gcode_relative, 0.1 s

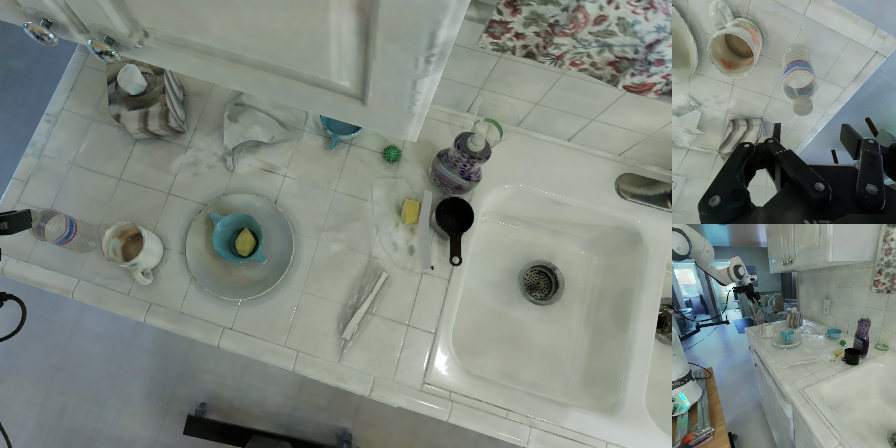R 565 378 464, 38 11 -92, -27 96 0, 70. Camera 489 -162 1191, 22 4 -97, 19 -98 0

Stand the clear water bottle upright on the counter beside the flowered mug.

G91 G1 X0.2 Y0.1 Z-0.6
